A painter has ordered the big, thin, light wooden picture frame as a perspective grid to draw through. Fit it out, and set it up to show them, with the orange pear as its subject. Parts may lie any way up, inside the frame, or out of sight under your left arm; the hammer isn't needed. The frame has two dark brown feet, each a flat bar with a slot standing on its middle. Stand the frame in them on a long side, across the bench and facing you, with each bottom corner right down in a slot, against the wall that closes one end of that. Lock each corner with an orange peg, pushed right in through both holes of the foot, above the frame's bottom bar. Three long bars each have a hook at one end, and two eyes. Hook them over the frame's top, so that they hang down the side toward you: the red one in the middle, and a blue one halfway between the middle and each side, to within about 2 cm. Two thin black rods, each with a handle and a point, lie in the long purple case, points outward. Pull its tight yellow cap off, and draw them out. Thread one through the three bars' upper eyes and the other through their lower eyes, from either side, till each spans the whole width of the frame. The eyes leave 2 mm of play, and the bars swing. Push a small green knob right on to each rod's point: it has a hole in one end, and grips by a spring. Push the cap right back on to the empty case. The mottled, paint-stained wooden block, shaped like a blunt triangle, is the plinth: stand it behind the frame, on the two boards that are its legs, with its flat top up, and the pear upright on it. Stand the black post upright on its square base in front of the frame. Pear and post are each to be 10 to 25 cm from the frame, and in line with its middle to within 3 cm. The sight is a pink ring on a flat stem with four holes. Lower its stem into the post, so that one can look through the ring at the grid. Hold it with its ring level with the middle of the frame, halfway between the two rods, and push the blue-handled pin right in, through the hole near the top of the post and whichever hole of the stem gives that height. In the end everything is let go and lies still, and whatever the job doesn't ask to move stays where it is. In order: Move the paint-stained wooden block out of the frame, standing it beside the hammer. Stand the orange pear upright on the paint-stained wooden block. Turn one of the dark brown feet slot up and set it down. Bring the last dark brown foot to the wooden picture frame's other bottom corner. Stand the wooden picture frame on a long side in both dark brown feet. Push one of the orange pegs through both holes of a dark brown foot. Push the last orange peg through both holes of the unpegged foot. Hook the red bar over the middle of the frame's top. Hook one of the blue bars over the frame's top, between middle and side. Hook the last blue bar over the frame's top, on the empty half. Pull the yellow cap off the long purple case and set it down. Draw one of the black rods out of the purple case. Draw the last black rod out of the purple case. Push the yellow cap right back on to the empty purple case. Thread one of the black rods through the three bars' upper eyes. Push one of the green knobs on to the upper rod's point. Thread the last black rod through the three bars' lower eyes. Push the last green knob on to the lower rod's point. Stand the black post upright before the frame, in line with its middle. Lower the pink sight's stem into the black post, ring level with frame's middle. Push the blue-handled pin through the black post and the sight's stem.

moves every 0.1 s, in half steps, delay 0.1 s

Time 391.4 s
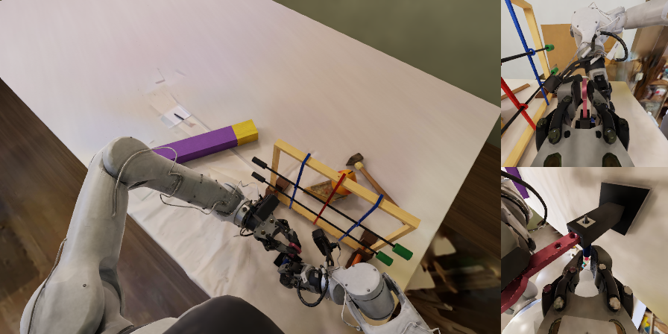C560 R520702288435570530555570455013e589641197 L530677296578482440439500421007e428630330

R505500504
hold
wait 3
R503500501500502500514 L500500500500500500514
R503500501500502500512 L500500500500500500511
R502500499500502500510 L500500500500500500509
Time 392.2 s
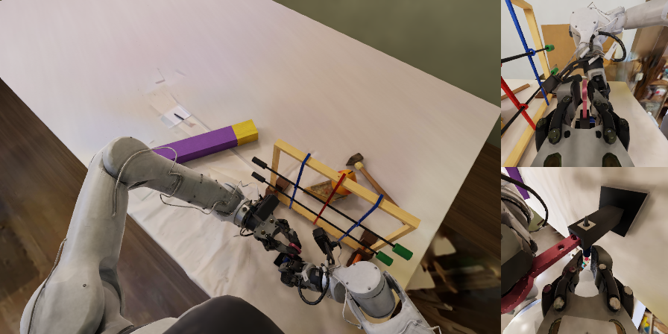C560 R521702288435570530555570455022e588641197 L530677295578482440439500421017e428630330

hold
hold
hold
hold
R509486495 L486504512
R519472490 L474508523
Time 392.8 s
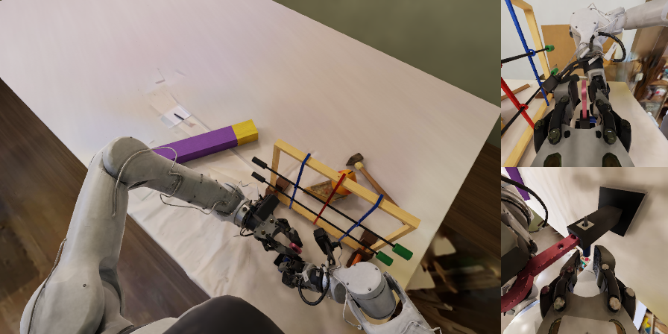C560 R521702288435570530554570454024e589640195 L529677296578481440439500421018e426630330

R542446485 L447516546
R554430478501500497500 L428522556499498503500
R581426469511500483500 L433562531492498527500
R599430460517498468500 L445594495485502549500e461506495
R608438452522498457500 L450604479481498564500e463494494
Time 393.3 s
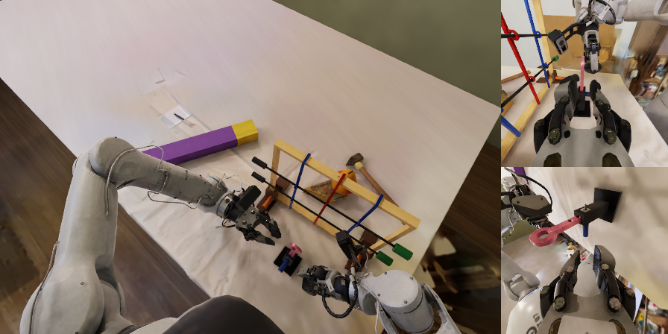C560 R535688282440574532560568457024e591634185 L516686303579489440439490421018e419630329

R611448449526498450500e496476398 L452602487482492570500
R611454444529496447500e489492393 L430578521489488562500
R612456446529496444500 L411556558498482553500
R612458446530496441500 L404534588505476545500
R613462443531496439500 L407514594509474538500
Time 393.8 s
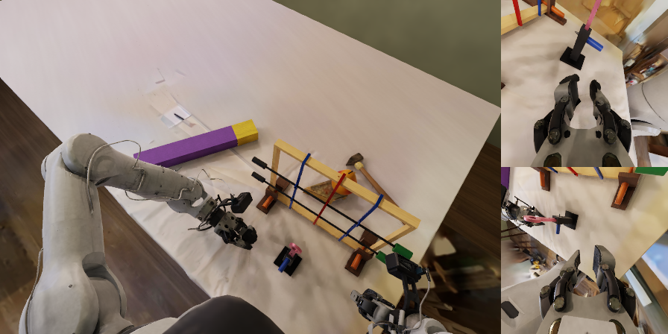C560 R567675268482583553590535475024e587630157 L496708310580532450468453418018e404623325

R605466445528498445500 L411494603512472532500
R595470448526498450500 L416482603515472528500e390484436
R572478460519498463500 L421464604517470523500e404480433
R551486469514500475500 L429450605519470519500
R527492486507500487500 L423438608524470519500
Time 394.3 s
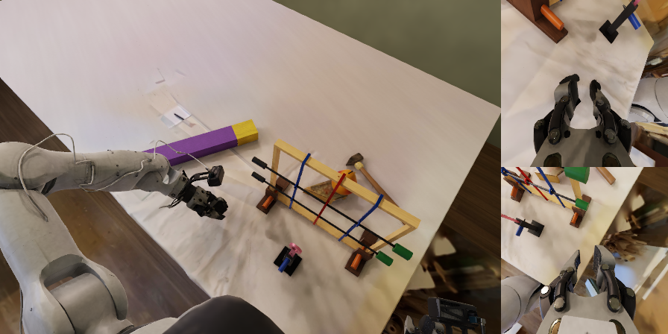C560 R588669257511572568598503481024e579635138 L477706332578556473499457410018e386614313

R506500495 L420432605525470518500
L424428592524470517500
L424424587524472515500
L428416583524474512500
L430412582526472511500
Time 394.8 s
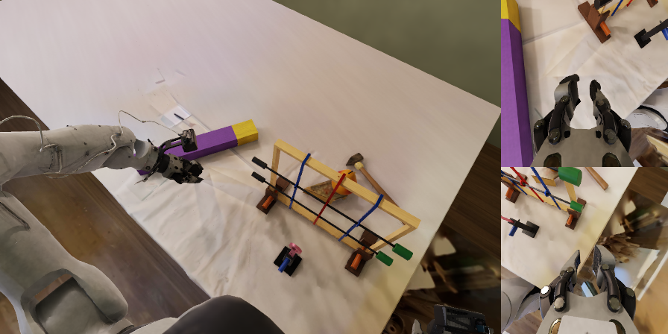C560 R590668256514571569598500481024e577637135 L456686359572569508530480407018e390588301

L435414575526474511500
L439420568523476510500e502460447
L453438552517482507500e496478462
L467452540513488504500
L482476521506494503500
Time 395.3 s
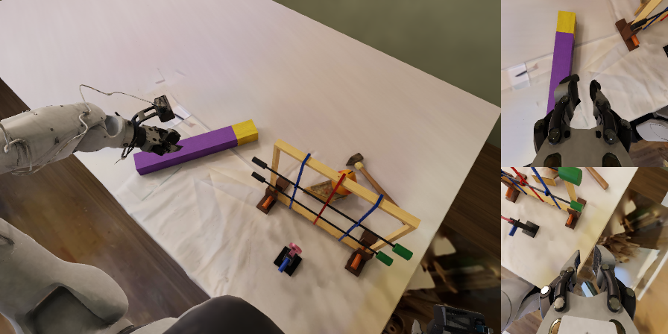C560 R590668256514571569598500481024e577637135 L444669374563571533547499412018e391578291

L491492509
hold
hold
hold
hold
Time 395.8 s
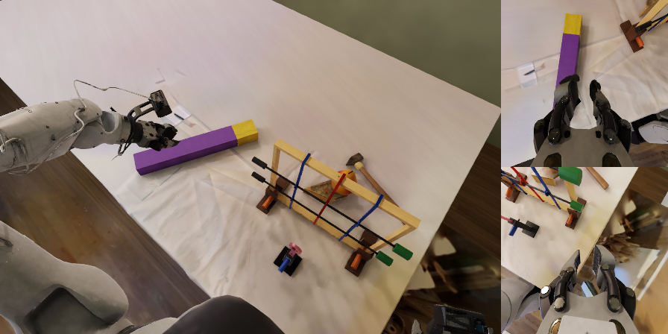C560 R590668256514571569598500481024e577637135 L443668375562571534548500412018e392577290

hold
hold
hold
hold
hold
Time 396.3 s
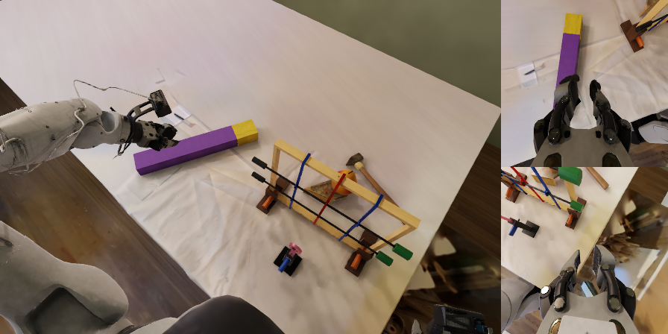C560 R590668256514571569598500481024e577637135 L443668375562571534548500412018e392577290

hold
hold
hold
hold
hold
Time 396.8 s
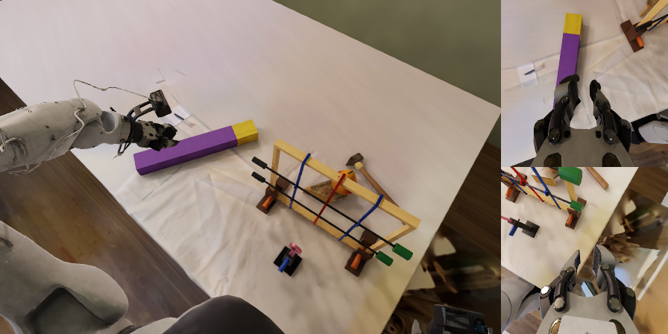C560 R590668256514571569598500481024e577637135 L443668375562571534548500412018e392577290

done
